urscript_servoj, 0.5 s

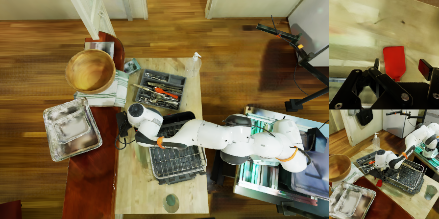R joints 19 54 -23 -65 26 122 143, 799 66 80, 13 6 -99, 49 -87 1, 71. Camera 565 249 1239, 7 -28 -96, -97 -26 0
servoj([0.3236, 0.9479, -0.4080, -1.1270, 0.4468, 2.1359, 2.4923])
rq_move(41)

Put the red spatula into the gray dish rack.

servoj([0.3068, 0.9770, -0.3991, -1.0732, 0.4548, 2.1123, 2.4821])
rq_move(42)
